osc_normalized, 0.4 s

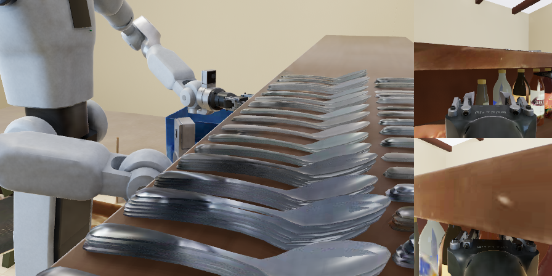R 657 -161 245, 84 53 7, 54 -84 -1, 36. L 498 231 230, 85 -52 7, -52 -85 0, 51. Camera 698 -879 494, -29 91 -31, 95 31 0

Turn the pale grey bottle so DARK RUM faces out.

[-0.014, -0.011, -0.024, 0.006, -0.001, 0.220, 1.00, 0.000, 0.000, 0.000, 0.000, 0.000, 0.000, -0.02]
